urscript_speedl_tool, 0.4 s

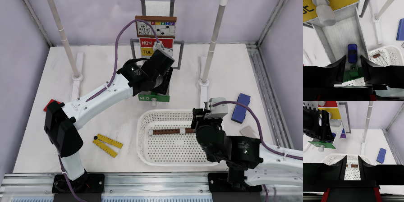R 156 696 372, -8 15 99, 100 4 7, 36. L 9 724 504, 23 72 65, 93 2 -36, 48. Camera 944, -2 86 51, 100 2 0

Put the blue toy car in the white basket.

speedl(in_tool([0.000, 0.000, 0.000, 0.00, 0.00, 0.00]), a=5) # right
rq_move(151) # right
speedl(in_tool([0.001, 0.000, 0.007, 0.00, 0.00, 0.00]), a=5) # left
rq_move(129) # left
